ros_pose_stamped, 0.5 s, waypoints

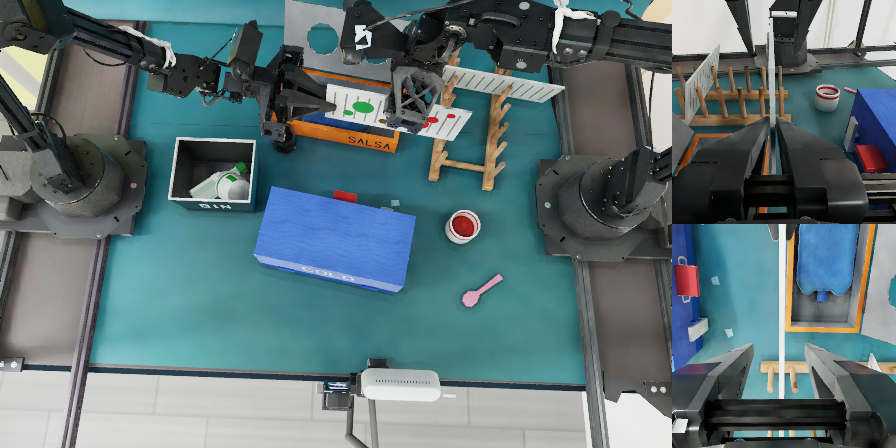R 97 -75 200, 4 24 -97, 99 -13 1, 43. L 113 24 164, -16 -99 -5, -99 16 0, 4. Camera -277 6 836, 27 0 -96, 4 -100 1
right_pose: {position: {x: 0.0970, y: -0.0750, z: 0.1995}, orientation: {x: -0.746, y: -0.654, z: -0.095, w: 0.079}}
right_gripper: {position: 0.0430}
left_pose: {position: {x: 0.1129, y: 0.0244, z: 0.1642}, orientation: {x: 0.470, y: -0.550, z: 0.447, w: 0.525}}
left_gripper: {position: 0.0037}

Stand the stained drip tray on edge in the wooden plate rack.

right_pose: {position: {x: 0.0990, y: -0.0786, z: 0.1886}, orientation: {x: -0.748, y: -0.655, z: -0.083, w: 0.072}}
right_gripper: {position: 0.0000}
left_pose: {position: {x: 0.1130, y: 0.0250, z: 0.1634}, orientation: {x: 0.471, y: -0.550, z: 0.447, w: 0.525}}
left_gripper: {position: 0.0000}
